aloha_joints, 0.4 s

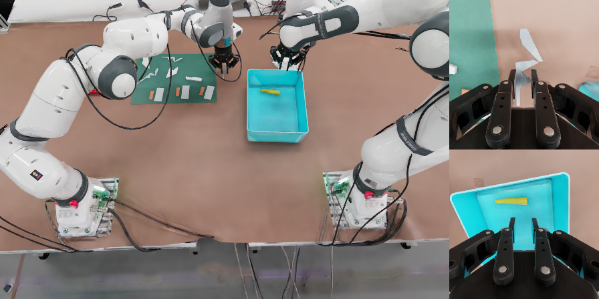R joints 9 5 20 -129 -3 134 46, 463 -272 182, -1 0 -100, -24 -97 0, 25. L joints -37 61 -12 -57 10 119 -46, 563 -32 62, 1 -4 -100, -3 -100 4, 20. Camera -305 -22 1028, 43 0 -90, -3 -100 -2
[-0.648, 1.068, -0.206, -0.990, 0.176, 2.073, -0.802, 0.23, 0.160, 0.080, 0.344, -2.254, -0.047, 2.335, 0.797, 0.28]

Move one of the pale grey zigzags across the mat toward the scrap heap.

[-0.677, 1.162, -0.183, -0.900, 0.192, 2.109, -0.836, 0.00, 0.160, 0.080, 0.344, -2.254, -0.047, 2.335, 0.797, 0.28]
